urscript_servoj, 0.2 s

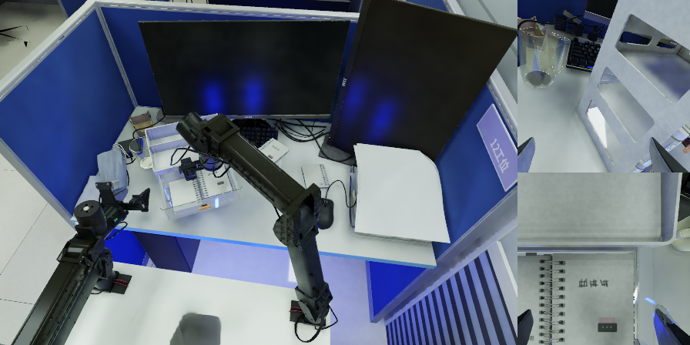R joints 56 108 120 -78 14 26, 276 23 244, 38 17 -91, 46 -89 2, 88. L joints 1 2 3 -10 10 -18, 240 274 128, 96 -17 -22, -9 -93 36, 89. Camera -257 -193 929, 62 10 -78, 15 -99 0
servoj([0.9762, 1.8908, 2.0940, -1.3700, 0.2437, 0.4491]) # right
rq_move(2) # right
servoj([0.0251, 0.0323, 0.0472, -0.1821, 0.1792, -0.3192]) # left
rq_move(0) # left

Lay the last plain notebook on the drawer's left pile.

servoj([0.8645, 1.8396, 2.0735, -1.3993, 0.2017, 0.3533]) # right
rq_move(0) # right
